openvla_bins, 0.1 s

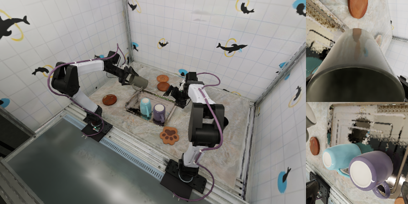R 106 -17 842, -50 18 84, 74 59 32, 96. L -131 -155 946, 79 31 54, 59 -63 -51, 80. Camera 783, 0 -67 -74

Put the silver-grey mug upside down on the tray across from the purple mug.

134 124 127 136 117 143 255 144 131 123 121 148 126 170
